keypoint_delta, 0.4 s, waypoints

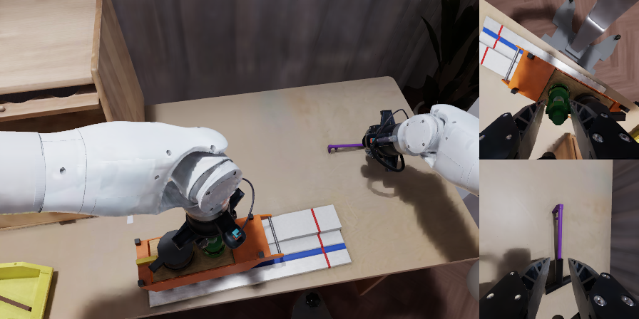R 345 764 549, -18 86 47, -8 -49 87, 30. L -55 661 256, 0 100 0, -74 0 -68, 36. Camera 817, 0 84 55, 100 0 0

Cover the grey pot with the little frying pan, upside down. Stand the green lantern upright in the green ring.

R500500500500498504501502496 L500510500526500524474501475
